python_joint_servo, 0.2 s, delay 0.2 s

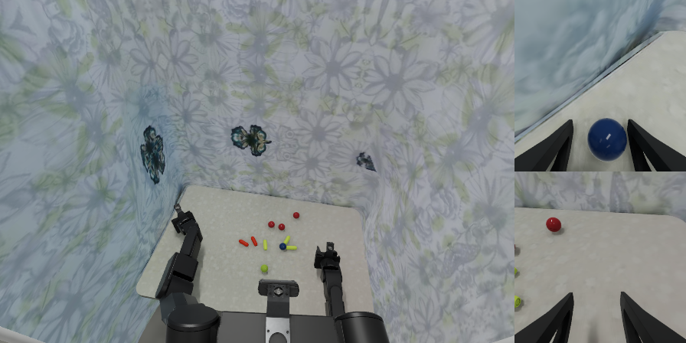R joints 5 6 -2 -105 -6 0 33, 434 -241 67, 92 -1 -40, -1 -100 -1, 44. L joints 35 -24 -24 52 40 41 -22, 602 460 22, 65 53 -55, 63 -78 -2, 52. Camera -121 46 1162, 68 2 -73, 3 -100 1
right.servo_j([0.092, 0.097, -0.028, -1.831, -0.103, -0.002, 0.578])
right.gripper.move(0.044)
left.servo_j([0.605, -0.421, -0.415, 0.899, 0.693, 0.714, -0.377])
left.gripper.move(0.052)

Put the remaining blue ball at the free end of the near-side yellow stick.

right.gripper.move(0.045)
left.servo_j([0.605, -0.417, -0.411, 0.905, 0.698, 0.712, -0.376])
